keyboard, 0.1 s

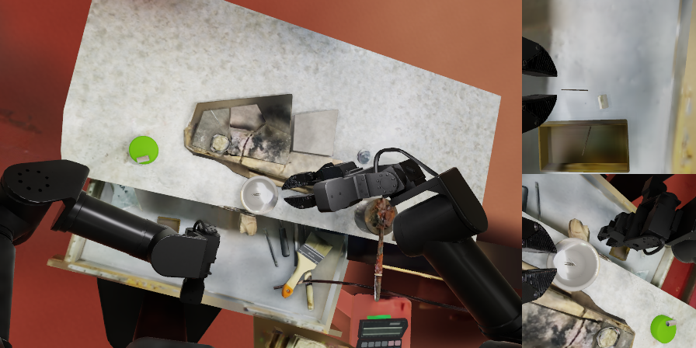R 244 746 -20, -48 87 -12, -24 0 97, 17. L 68 1021 -139, 1 100 2, -98 1 22, 21. Camera 860, 23 97 3, 97 -23 0

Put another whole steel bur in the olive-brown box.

L> d1 f4 w1
